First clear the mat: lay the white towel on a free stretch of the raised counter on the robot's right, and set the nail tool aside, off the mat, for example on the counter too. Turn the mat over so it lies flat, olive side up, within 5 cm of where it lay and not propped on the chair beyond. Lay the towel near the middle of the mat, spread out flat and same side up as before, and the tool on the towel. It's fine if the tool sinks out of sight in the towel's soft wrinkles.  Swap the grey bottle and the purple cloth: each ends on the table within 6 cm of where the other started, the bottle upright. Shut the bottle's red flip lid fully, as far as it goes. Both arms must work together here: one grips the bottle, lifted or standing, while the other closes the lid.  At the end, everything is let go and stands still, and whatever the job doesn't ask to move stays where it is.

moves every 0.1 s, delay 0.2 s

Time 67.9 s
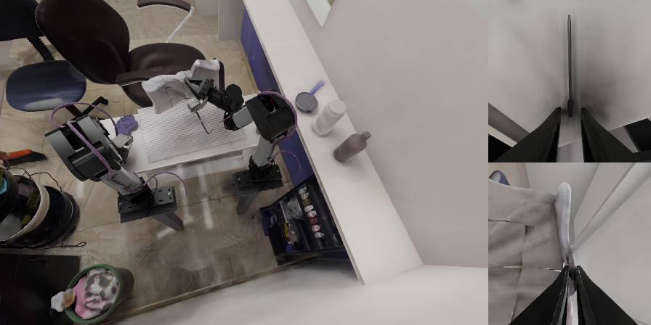C565 R466651397410477538514405473009 L399719339499600498596501472023

R503459519501506501491
R504466516500506501491
R515474523499513501491 L501491499
R524484531496521499491 L501481499
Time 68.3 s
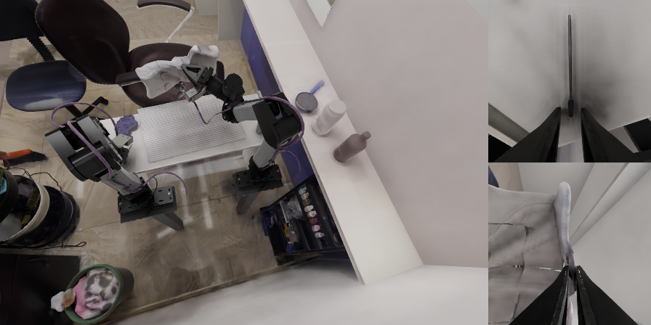C565 R465637399411471536517407467009 L399719339499600498596501472023

R532487538495527500491 L501466499
R537485539497531501491 L498453502
R532490533498527501491 L498457503
R534493534498528501491 L501464498
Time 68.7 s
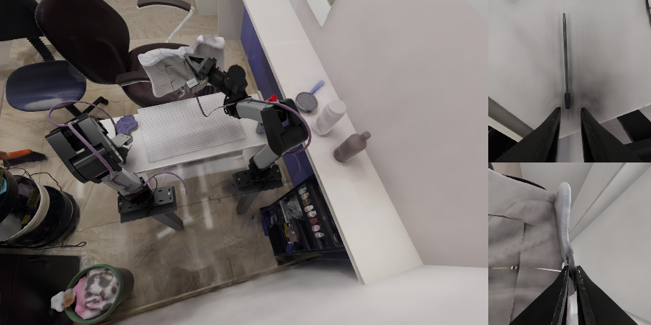C565 R470631404416473547512406467009 L399715338500600497596500472024

R538492536498531501491 L505471494
R543488538499534502491 L504477495
R547483538500536502491 L501482498
R549482537500536503491 L500488499
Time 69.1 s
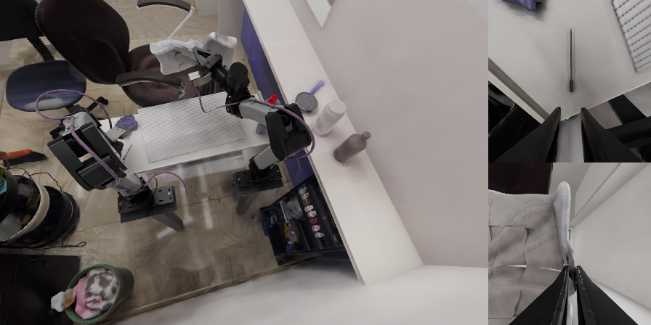C565 R477631411427476564503406467009 L399706339499600497596500472024

R551483536500537502491 L500490500
R553484536500536502491 L499491502
R555485536500535502491 L498491503
R547487529501529502491 L497492503
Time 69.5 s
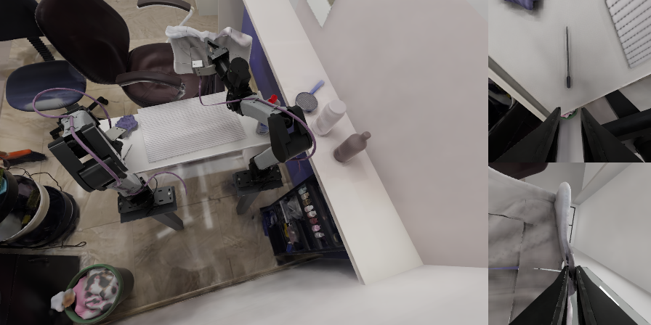C565 R486627420448476582493405468009 L400704338501600496596498472024

R546491529500526502491 L498494502
R546496531499524502491 L499497501
R549497535499525502491
R551497535499524502491
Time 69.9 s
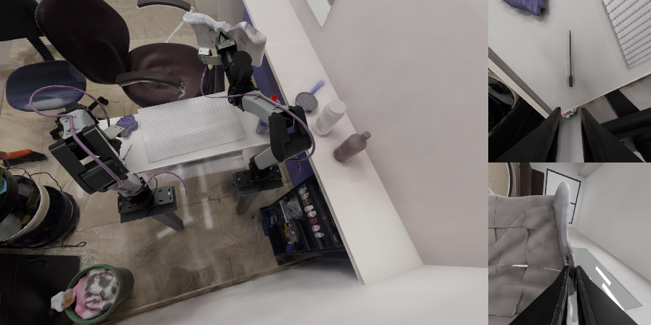C565 R498623428468475591486406470009 L399702338499600497596500472024

R550496533500522502491
R550495532500521502491
R540496524501517502491
R539497523501516502491
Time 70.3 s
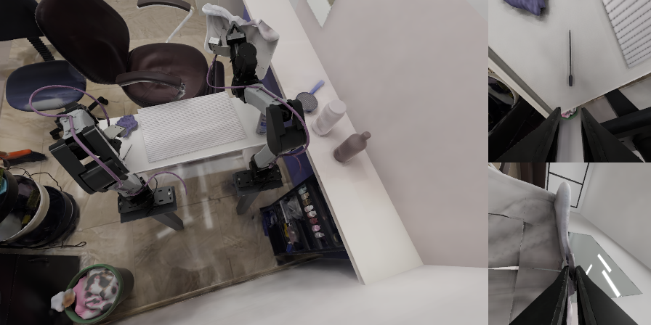C565 R510622438485476596481405474009 L399702338499600497596500472024

R541497525501516502491
R546495529501517502491
R540495523501516502491
R540497522501516502491
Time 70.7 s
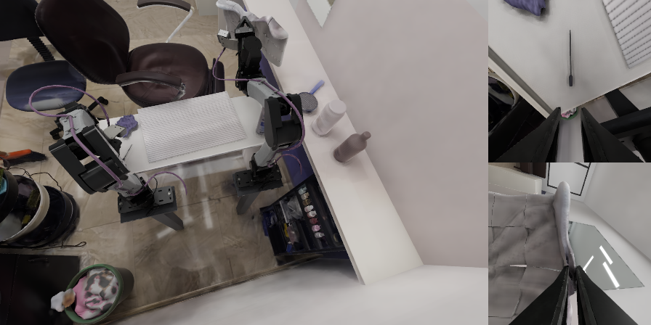C565 R520622446497477597478405477009 L399702338499600497596500472024

R541497523501516502491
R546497528500517502491
R542499522500516502491
R542499521500516502491
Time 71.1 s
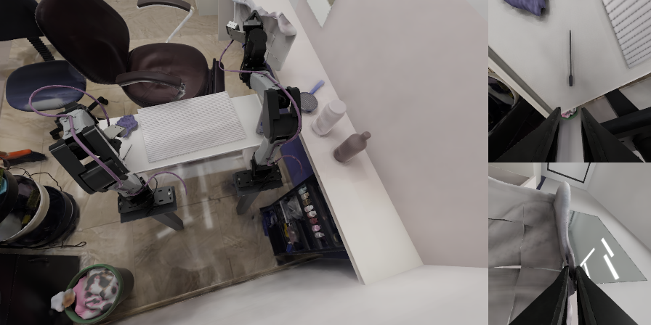C565 R528620452506476597477405478009 L399702338499600497596500472024

R542500523500516501491
R546499527500517501491
R540502521500515501491
R542502520500516502491
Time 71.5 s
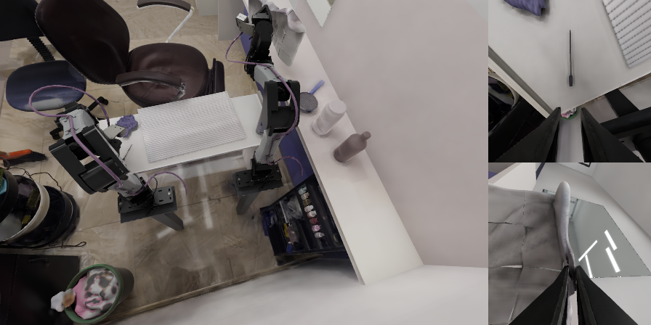C565 R538619459517477596475405481009 L399702338499600497596500472024

R543502522500517502491
R548500526500518502491
R541502520500516502491
R543504519499516502491
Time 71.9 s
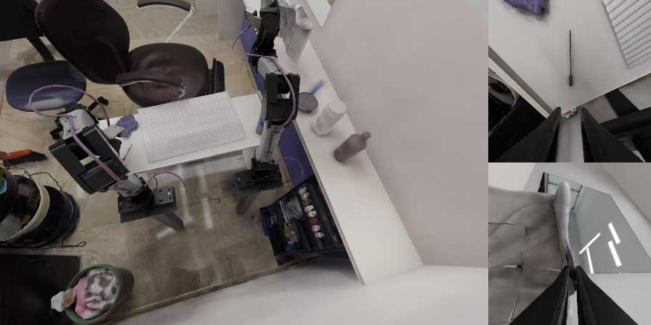C565 R549618468528476593473405484009 L399702338499600497596500472024

R543504520499517501491
R547503525500518501491
R540506519499515501491
R544509517499515502491
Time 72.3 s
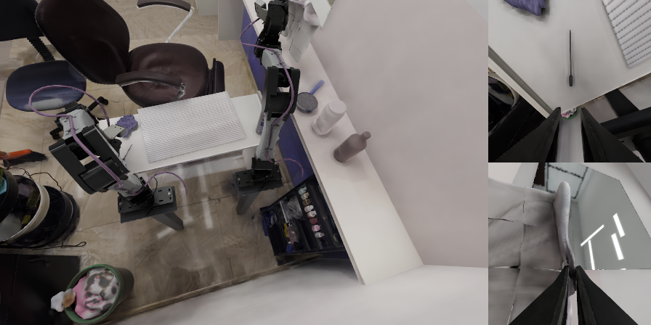C565 R559616475538476589471405487009 L399702338499600497596500472024

R547509517498514502491
R552507520499514502491
R544509515499512502491
R544514511499510502491
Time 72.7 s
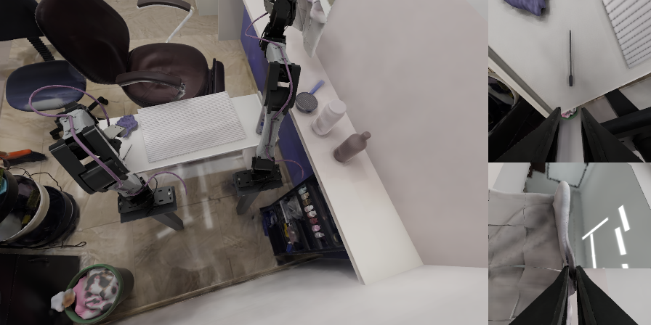C565 R570616482547476585470405490009 L399702338499600497596500472024

R542516510498507501491
R541514510499506501491
R538513509500505501491
R532512507500504502491
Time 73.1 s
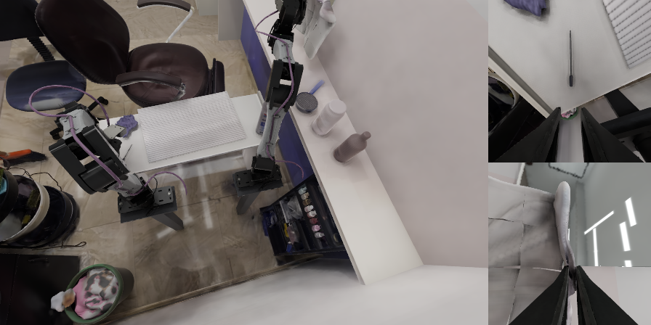C565 R581617486552477582470405493009 L399702338499600497596500472024

R525511507500503502491
R522510506501502502491
R520509505501502502491
R518510505501502502491
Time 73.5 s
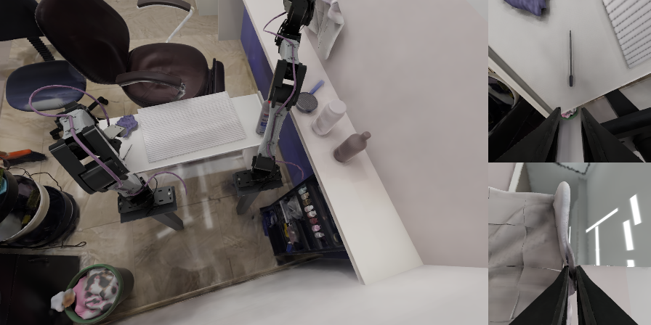C565 R590618488554478581469405495009 L399702338499600497596500472024

R518510505501502502491
R520510504501503502491
R521510503501504503491
R519510502501504503491
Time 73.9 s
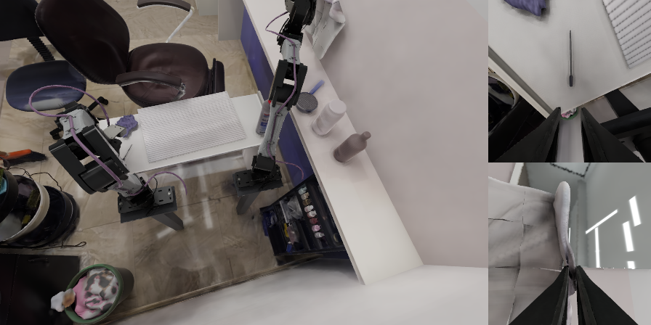C565 R591619489553478582469405494009 L399702338499600497596500472024

R515509502501503502491
R513509501502503502491
R512509501502503502491
R512509501502503502491
